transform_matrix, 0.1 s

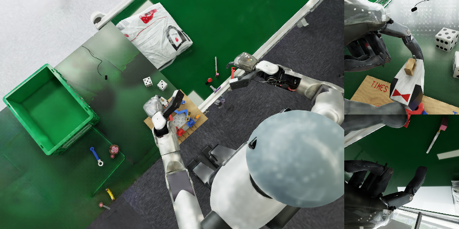R 348 -342 129, 18 17 -97, 98 -1 18, 54, tips 96 90 104, 39 160 136, 15 103 70, -4 109 76, -20 105 68. L 475 19 106, 0 -34 -94, -100 0 0, 55, tips 98 -97 96, 41 -160 135, 15 -102 70, -3 -112 70, -17 -107 70. Camera 246 168 1236, 14 -12 -98, -68 -73 -1
right matrix: -0.019 0.983 0.181 0.348 0.985 -0.013 0.172 -0.342 0.171 0.181 -0.968 0.129; gripper: 0.054; thumb: 0.096 0.090 0.104; index: 0.039 0.160 0.136; middle: 0.015 0.103 0.070; ring: -0.004 0.109 0.076; little: -0.020 0.105 0.068
left matrix: -0.002 -1.000 0.002 0.475 -0.940 0.001 -0.340 0.019 0.340 -0.003 -0.940 0.106; gripper: 0.055; thumb: 0.098 -0.097 0.096; index: 0.041 -0.160 0.135; middle: 0.015 -0.102 0.070; ring: -0.003 -0.112 0.070; little: -0.017 -0.107 0.070

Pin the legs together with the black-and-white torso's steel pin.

right matrix: -0.019 0.983 0.181 0.348 0.985 -0.013 0.172 -0.342 0.171 0.181 -0.968 0.128; gripper: 0.059; thumb: 0.095 0.091 0.104
left matrix: -0.006 -1.000 -0.002 0.473 -0.940 0.006 -0.342 0.016 0.342 0.000 -0.940 0.100; gripper: 0.011; index: 0.041 -0.161 0.135; middle: 0.015 -0.101 0.070
